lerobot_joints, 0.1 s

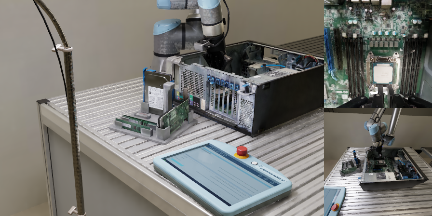R joints 53 -104 139 -117 -78 -129, 332 -16 94, 0 26 -97, -100 -1 0, 10. Camera 1391 -1158 567, -72 59 -37, 63 78 0
{"j1.pos": 52.9, "j2.pos": -103.6, "j3.pos": 139.2, "j4.pos": -116.6, "j5.pos": -77.8, "j6.pos": -128.6, "grip.pos": 12}

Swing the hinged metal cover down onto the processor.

{"j1.pos": 65.4, "j2.pos": -106.7, "j3.pos": 139.0, "j4.pos": -116.1, "j5.pos": -76.1, "j6.pos": -115.9, "grip.pos": 11}
